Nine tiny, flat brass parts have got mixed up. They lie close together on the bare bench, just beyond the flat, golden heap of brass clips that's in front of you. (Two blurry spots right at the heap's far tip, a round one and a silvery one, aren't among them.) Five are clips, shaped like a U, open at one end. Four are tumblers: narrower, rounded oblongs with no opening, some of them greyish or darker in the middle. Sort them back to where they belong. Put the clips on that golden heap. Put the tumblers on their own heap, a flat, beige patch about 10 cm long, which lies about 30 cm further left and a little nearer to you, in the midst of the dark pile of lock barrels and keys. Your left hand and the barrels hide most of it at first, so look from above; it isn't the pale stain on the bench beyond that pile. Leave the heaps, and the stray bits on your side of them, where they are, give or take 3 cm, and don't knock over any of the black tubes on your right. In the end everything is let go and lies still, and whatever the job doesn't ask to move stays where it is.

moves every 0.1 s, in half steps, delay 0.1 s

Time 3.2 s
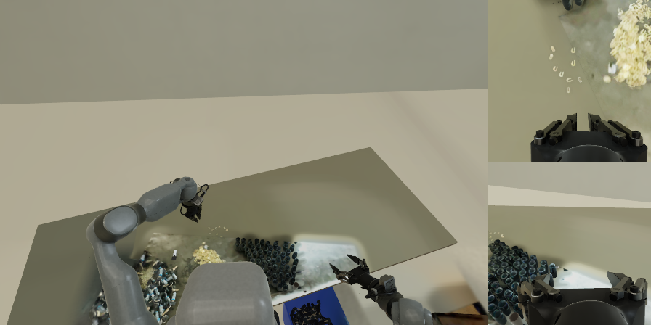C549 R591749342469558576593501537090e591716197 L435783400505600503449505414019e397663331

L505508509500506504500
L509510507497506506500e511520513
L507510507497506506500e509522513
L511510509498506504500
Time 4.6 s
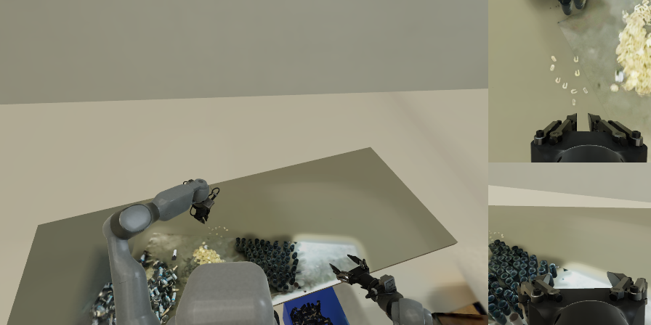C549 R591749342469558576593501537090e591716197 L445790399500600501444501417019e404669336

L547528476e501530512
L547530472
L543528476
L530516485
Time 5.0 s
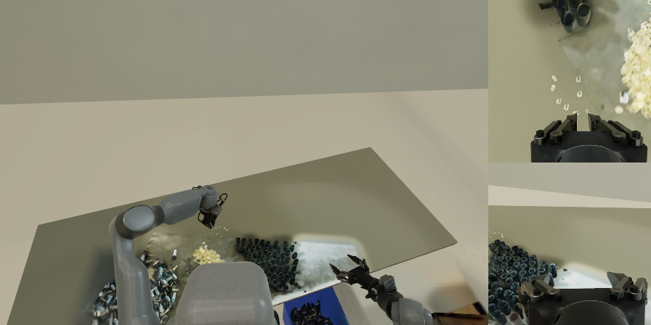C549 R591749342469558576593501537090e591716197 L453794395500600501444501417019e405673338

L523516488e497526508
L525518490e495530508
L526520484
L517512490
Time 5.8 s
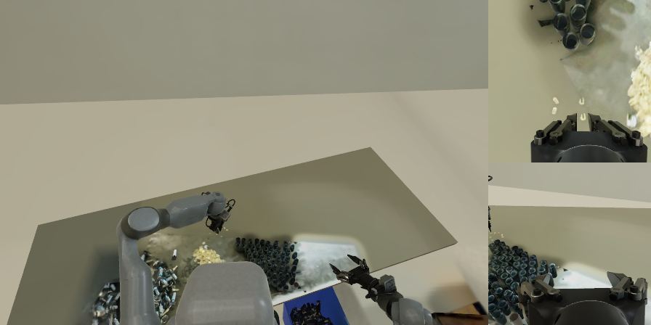C549 R591749342469558576593501537090e591716197 L461801391500600501444501417019e407680340

L511510493
L511510495
L510506497
L504502498e492516501
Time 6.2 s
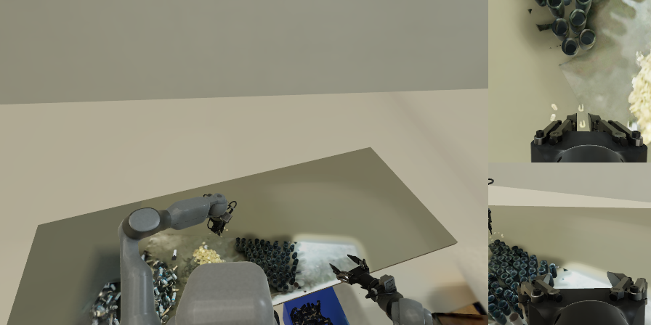C549 R591749342469558576593501537090e591716197 L463802389500600501444501417019e406682340

Le490516501
hold
hold
hold
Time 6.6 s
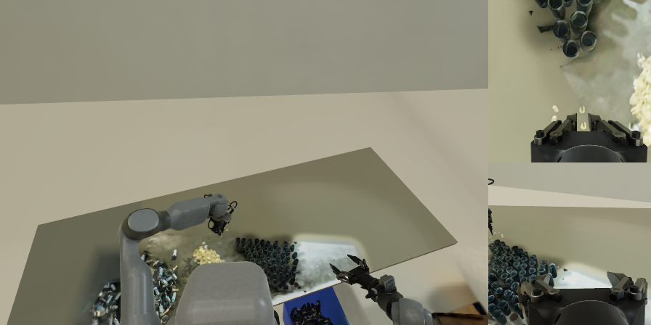C549 R591749342469558576593501537090e591716197 L463802390501600501444501417019e406684341

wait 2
L500512500
L502522498
L502518500
L500514500
L500514504e494524501
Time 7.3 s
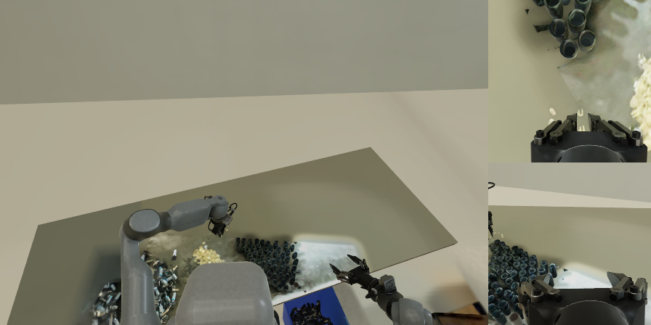C549 R591749342469558576593501537090e591716197 L463805389501600501444501417019e406686341

L500518500e494530503
L502514498
L502512500
L500514502
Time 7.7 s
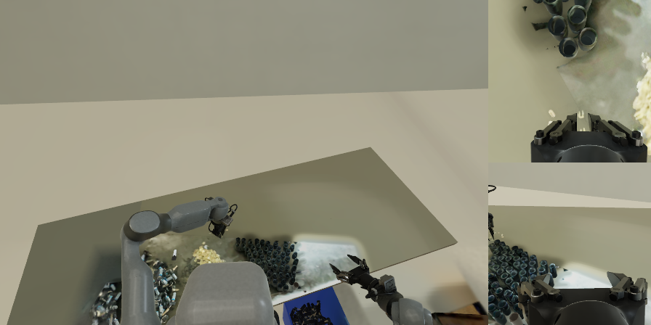C549 R591749342469558576593501537090e591716197 L463808389501600501444501417019e405689341

L502512502
L502508502e496518502
L502508500e496516500
L500508496
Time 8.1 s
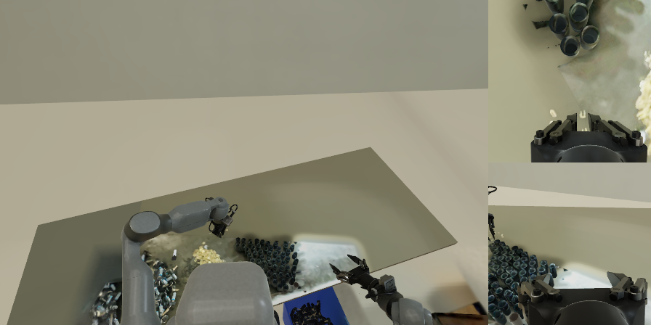C549 R591749342469558576593501537090e591716197 L463809390500600501444501417019e405691341

L500508498
L500508498
L500508498
L500508498
L500508498
L500508498
L500508498
L500508498
L500508498
L500508498
L500508498500500500495
L500508498500500500495
L500508496500500500494
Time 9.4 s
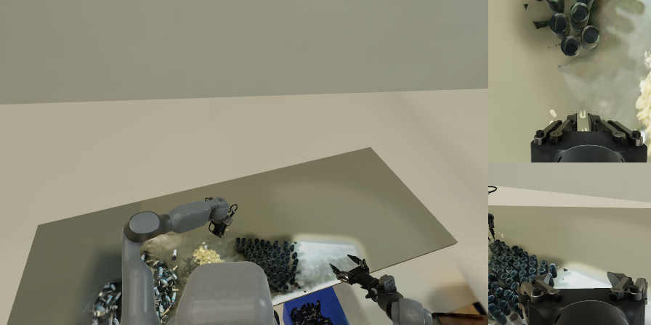C549 R591749342469558576593501537090e591716197 L463809390500600501444501417016e404691341

L500506498500500500494
L500506498500500500495
L500506498500500500495
L500506498500500500495
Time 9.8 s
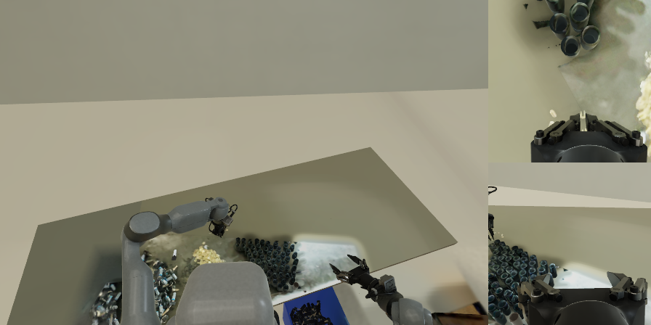C549 R591749342469558576593501537090e591716197 L464809390501600501444502417009e404691341

L498506498500500500495
L498504498500500502495
L500504498500500502495
L498504498500500500495
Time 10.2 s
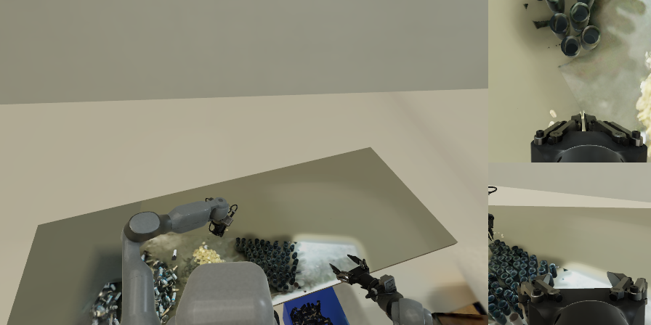C549 R591749342469558576593501537090e591716197 L464809390500600502445501417007e404691341

L498504498498502500507
L500504498
L500504498
L498504498
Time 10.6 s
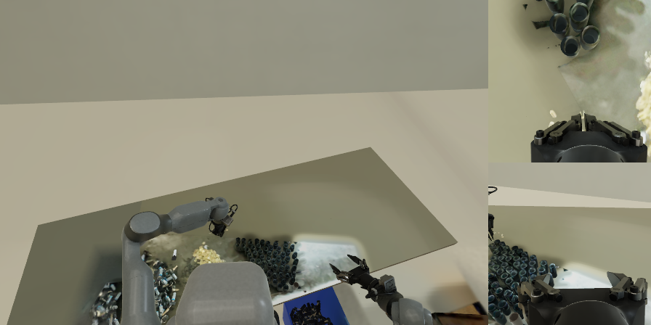C549 R591749342469558576593501537090e591716197 L464809390500600501444501417008e405691341

L498504498
L500504498
L500486498
L498466498
L500470500
L501482506
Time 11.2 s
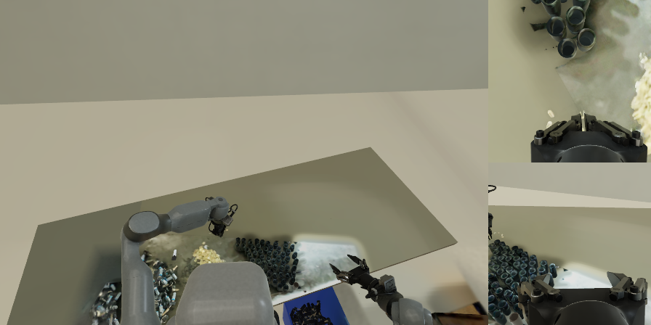C549 R591749342469558576593501537090e591716197 L463806389500600501444501417008e404690341

L502494500
L500494500
L500494502
L500496502
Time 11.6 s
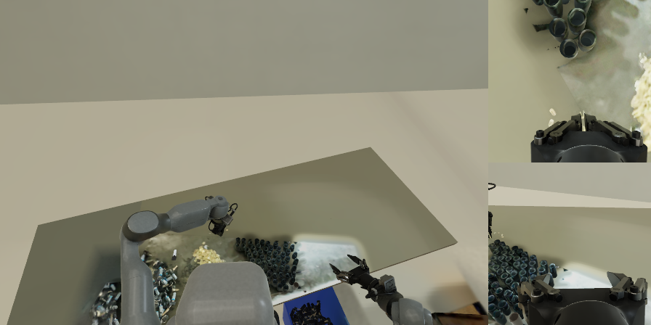C549 R591749342469558576593501537090e591716197 L463806389500600501444500417008e404689341

hold
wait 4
L492494483
L481488468
L474488453
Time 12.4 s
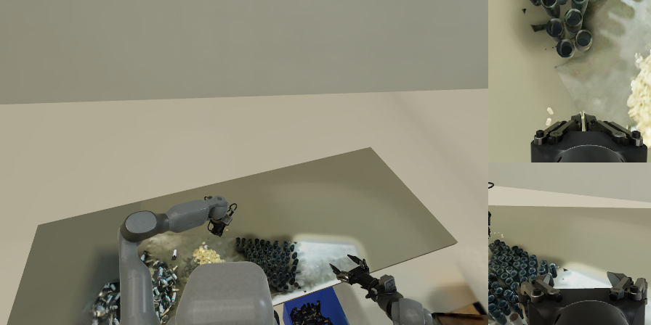C549 R591749342469558576593501537090e591716197 L461804386500600501444501417008e401687339

L471492443
L470498439500500500500
L470500439
L471504443
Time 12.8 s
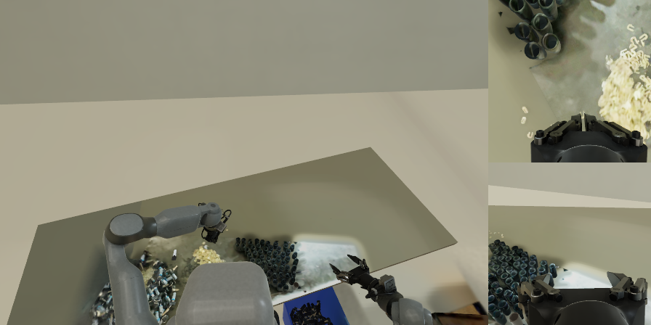C549 R591749342469558576593501537090e591716197 L455803375500600501445501416008e392684335

L477504450
L482506462
L485508470
L486508477
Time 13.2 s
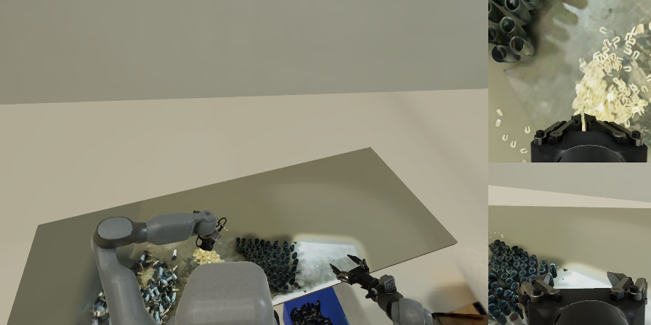C549 R591749342469558576593501537090e591716197 L451803367500600500445501417008e386683332

L488508481
L491506485e498488496
L493506489e502486498
L495506491
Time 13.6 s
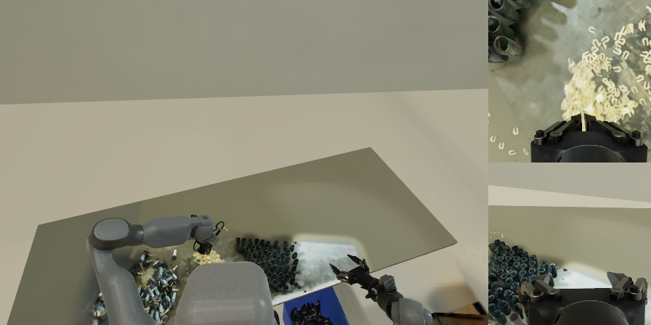C549 R591749342469558576593501537090e591716197 L449805364500600501445501417008e384682331

L495510489
L495512489
L495512491
L497508494
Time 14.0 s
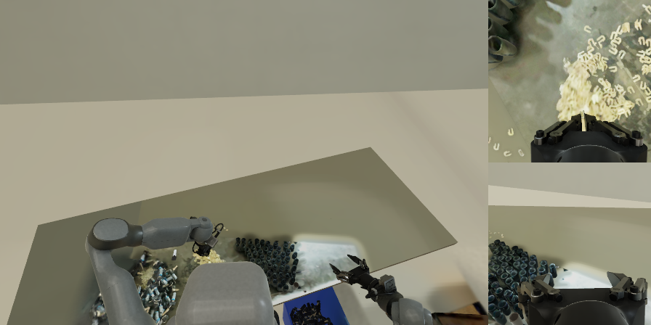C549 R591749342469558576593501537090e591716197 L448806362500600501445501417008e384682330

L498506496e506492503
L498504498e506492503
hold
hold
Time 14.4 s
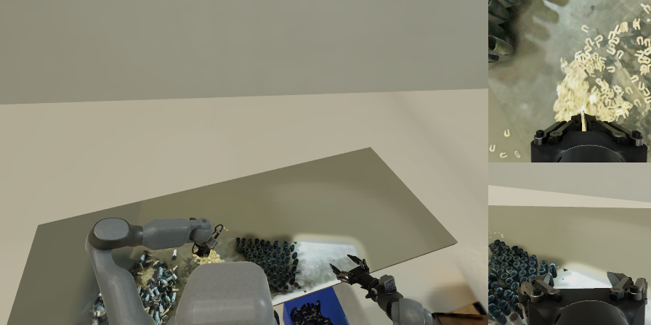C549 R591749342469558576593501537090e591716197 L448807362500600501445501417008e384681331

hold
hold
L500494502500500500514
L502488504500500500509
L500480524500498500506
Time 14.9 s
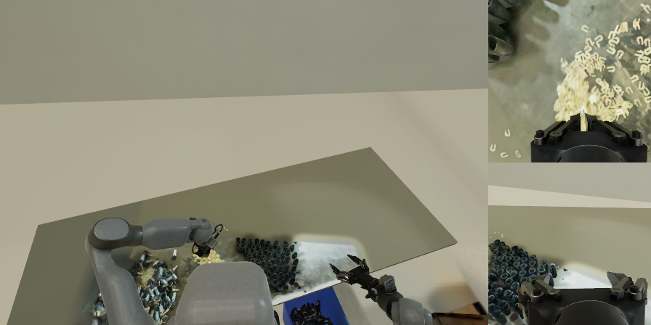C549 R591749342469558576593501537090e591716197 L448806362500600501445501417016e384681331

L498476540
L496478558
L496486560e523488510
L496492562e525492512
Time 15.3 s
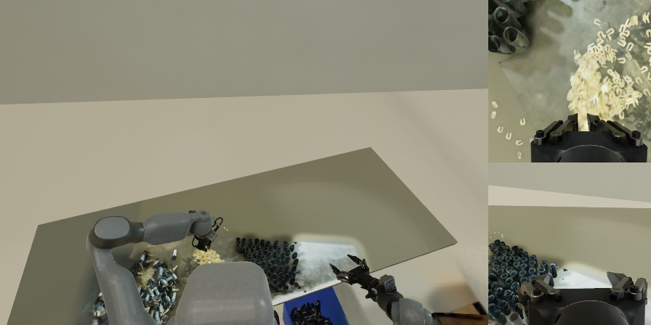C549 R591749342469558576593501537090e591716197 L448802371501600500445501417016e387679332

L492494564
L492496564
L494500560
L496502562
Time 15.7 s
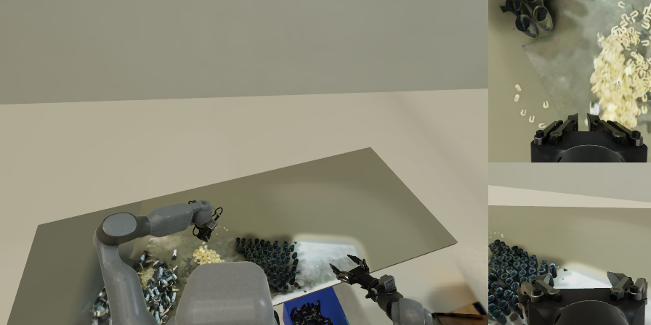C549 R591749342469558576593501537090e591716197 L447801383500600501445501417016e392680334

L496504562
L494506560
L495508556
L497506536
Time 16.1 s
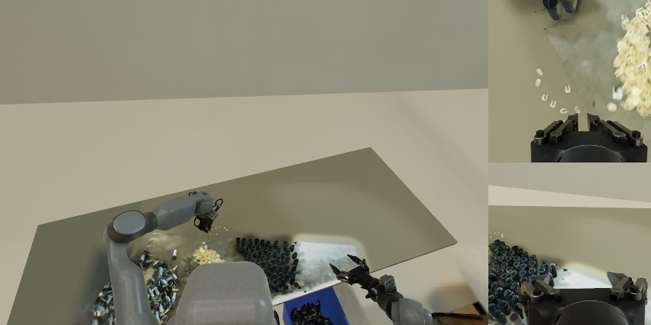C549 R591749342469558576593501537090e591716197 L446802395500600501445501417016e397683337

L497508528
L499512528
L497514526
L498510516
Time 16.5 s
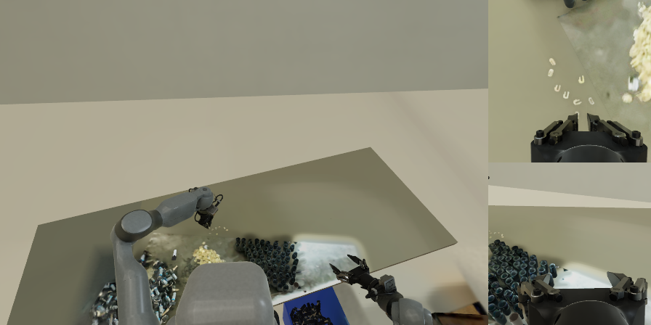C549 R591749342469558576593501537090e591716197 L446804401500600501445501417016e400686339

L499512508
L500516504e496524502
L500518502e494526501
L500516500
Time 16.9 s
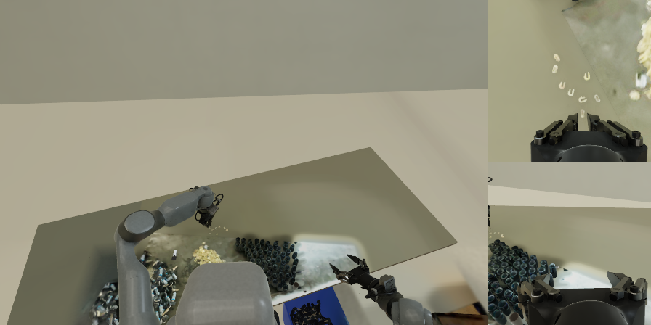C549 R591749342469558576593501537090e591716197 L446806402500600501445501417016e401689340

L498514502
L498516500
L500514500
L500508500
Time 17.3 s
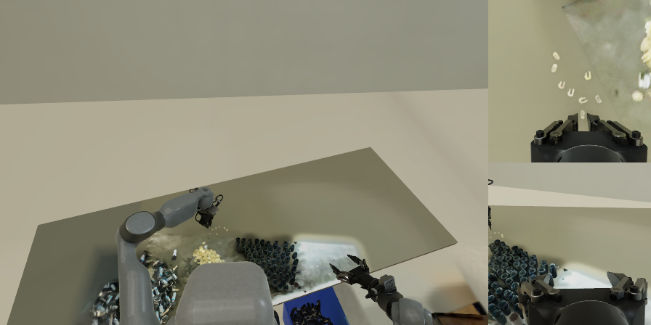C549 R591749342469558576593501537090e591716197 L445809402500600501445501416016e401691340

hold
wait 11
L500504498500500500495
L500506496500500500495
L500506496500500500494
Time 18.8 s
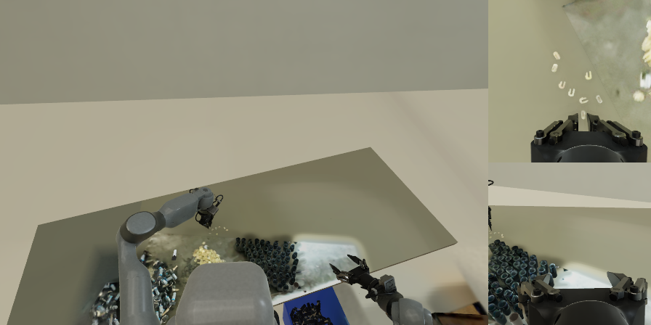C549 R591749342469558576593501537090e591716197 L445809403500600501445501416015e401692340

L500506496500500500495
L500504496500500500495
L500504496500500500495
L498502498500500500495
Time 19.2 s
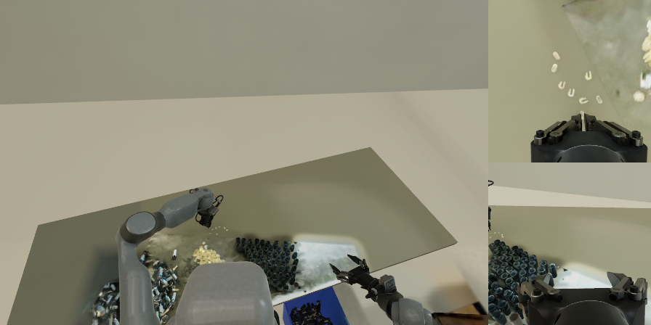C549 R591749342469558576593501537090e591716197 L445809403500600501445501416006e401692340

L500502498500500500495
L500482498
L500464498
L498468500500498500507
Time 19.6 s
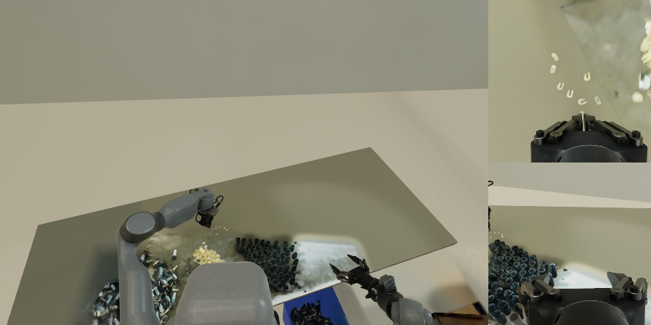C549 R591749342469558576593501537090e591716197 L445807402500600501445500417006e401691340

L500482504
L500494500
L500494500
L500494500
L500494500
L500494502
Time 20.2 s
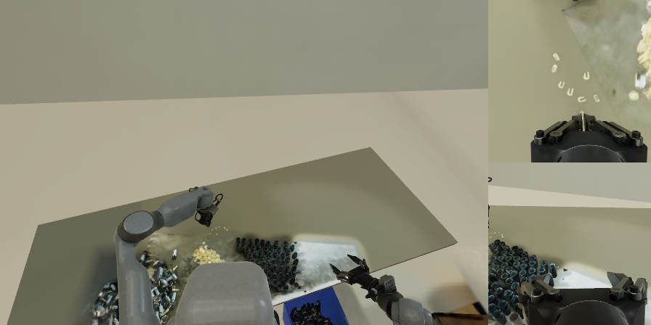C549 R591749342469558576593501537090e591716197 L445805402500600501446501416006e400689340

L500496502
hold
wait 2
L483494490
L466490479
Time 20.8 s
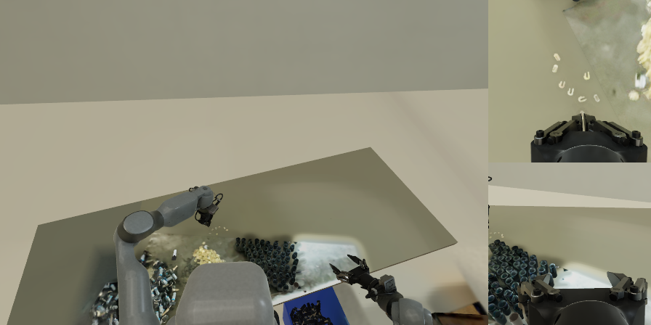C549 R591749342469558576593501537090e591716197 L444804401500600501446501416006e398688338

L451488471
L447488465
L445488463
L446488461
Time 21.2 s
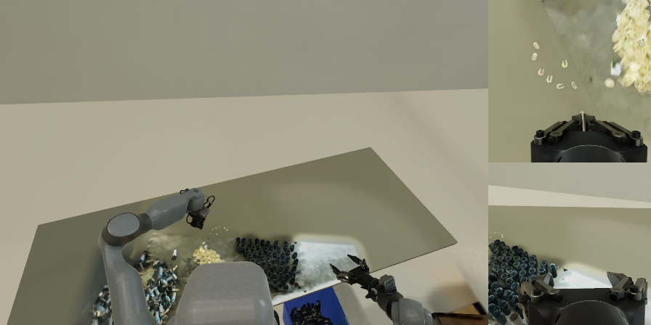C549 R591749342469558576593501537090e591716197 L433802395500600501446501416006e388684333

L446490459500504500500
L448490459
L450488457
L450488459
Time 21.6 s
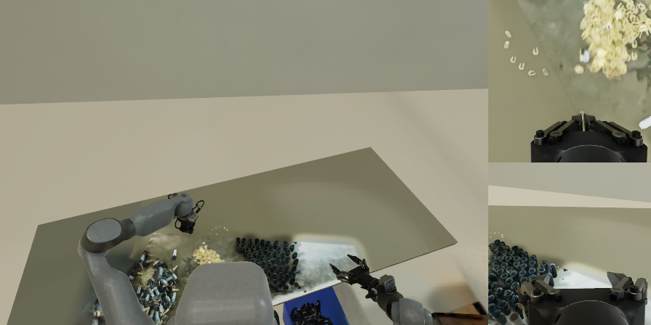C549 R591749342469558576593501537090e591716197 L423799388500600501445501416006e379681327

L450490459
L448490457
L448490455
L450490455
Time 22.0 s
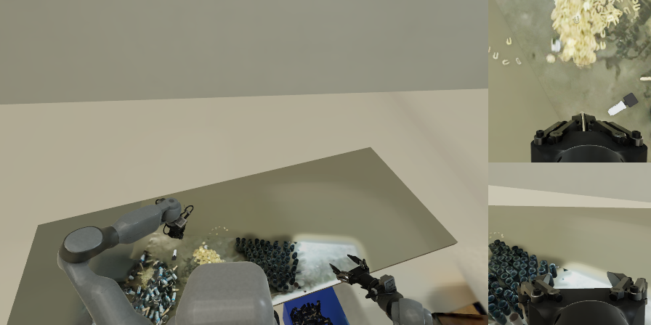C549 R591749342469558576593501537090e591716197 L410796378500600501445501416006e368678316

L450490455
L450490455
L450490453
L452490455
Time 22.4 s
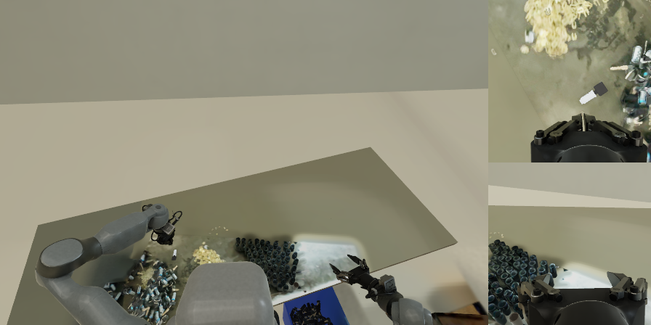C549 R591749342469558576593501537090e591716197 L401794371500600501445501416006e360677307

L473494471
L478496478
L474496475500504500500
L472496475
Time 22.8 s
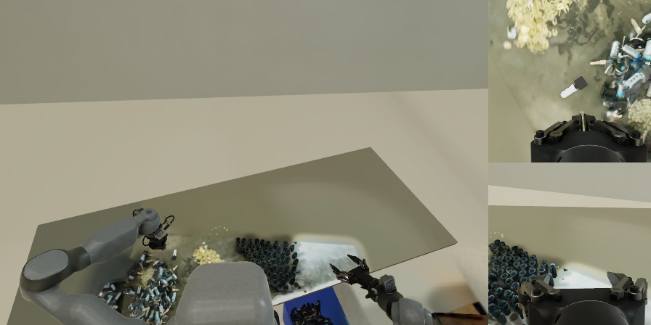C549 R591749342469558576593501537090e591716197 L393793364500600501445501417006e354677297

L480496478
L483498484
L485498487
L487498489
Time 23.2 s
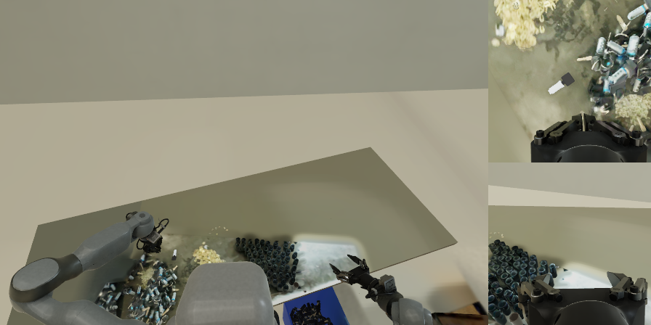C549 R591749342469558576593501537090e591716197 L390792361500600501444501417006e351678292

L489498489
L489500489
L489500489
L493500491
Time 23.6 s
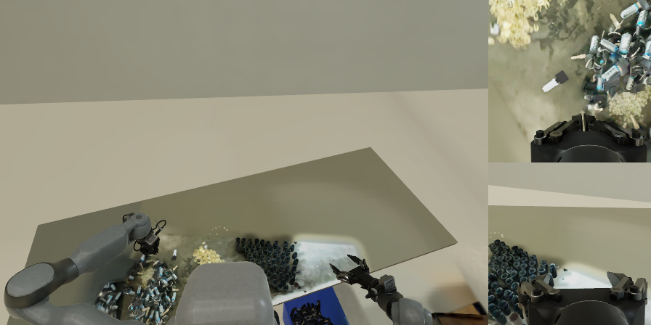C549 R591749342469558576593501537090e591716197 L387792359500600501444501417006e350678289

L496500496
hold
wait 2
L490502481
L481502464
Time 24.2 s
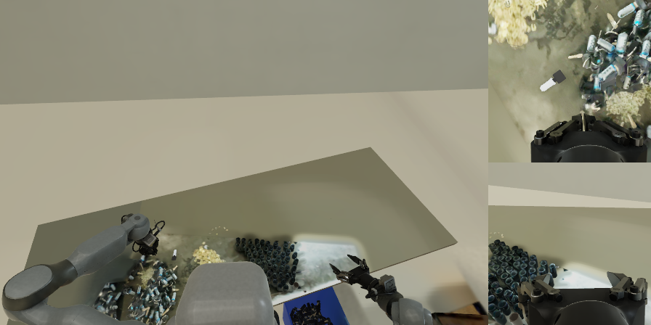C549 R591749342469558576593501537090e591716197 L386791357500600501444501417006e349680285

L477506450500498500500
L473510445
L473518443500496500500
L477522446
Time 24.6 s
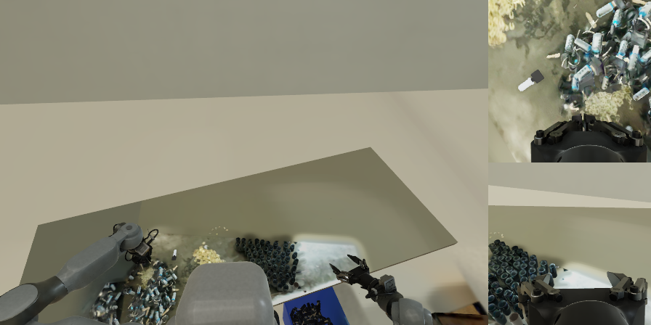C549 R591749342469558576593501537090e591716197 L380794347499600501446501416006e344686274

L480528454498498498500
L486532462498498498500
L487526473
L494524483
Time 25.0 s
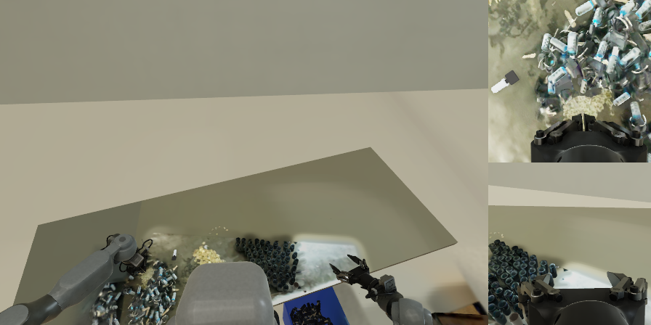C549 R591749342469558576593501537090e591716197 L376799339500600501447501415006e342692265

L497524490500498500500
L497524492
L497520492
L499516494
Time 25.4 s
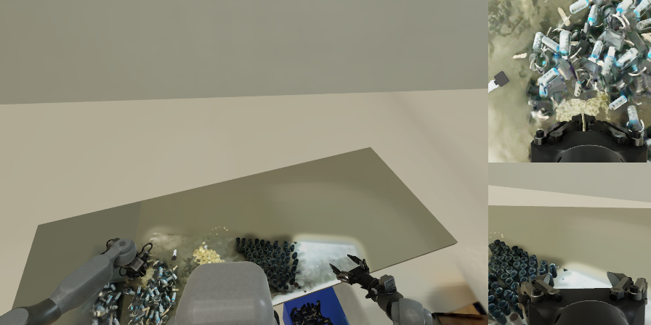C549 R591749342469558576593501537090e591716197 L375803337500600501447501415006e342694264

L498516496
L498516498
L498516498
L498514498
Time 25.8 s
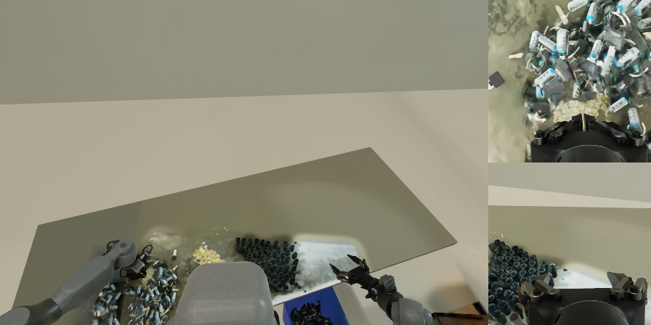C549 R591749342469558576593501537090e591716197 L375806337500600501448501415006e342694264

L498510498
L498504500
hold
hold
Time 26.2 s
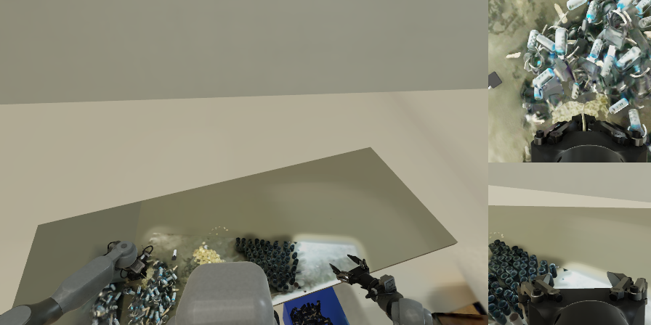C549 R591749342469558576593501537090e591716197 L375807336500600501448501415006e342693265

L500496500500500500514
L500488500500500500514
L500468502502500500510
L503452506
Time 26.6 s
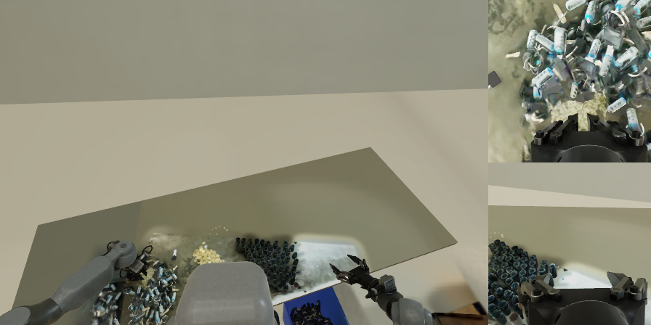C549 R591749342469558576593501537090e591716197 L375804336500600500448500415018e342693264

L516448526
L526452541
L531466551
L535482556
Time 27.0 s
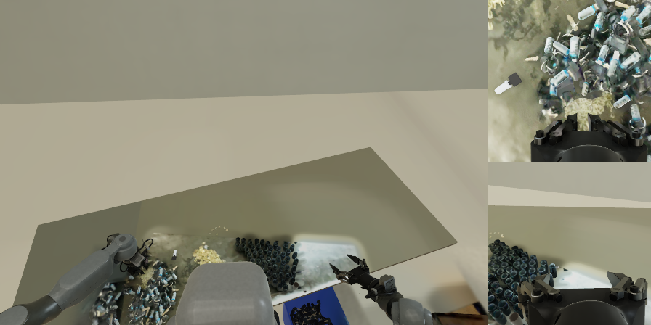C549 R591749342469558576593501537090e591716197 L380795343500600501448501415018e343689269

L537494554
L537498552
L541500550
L543502550e535470578
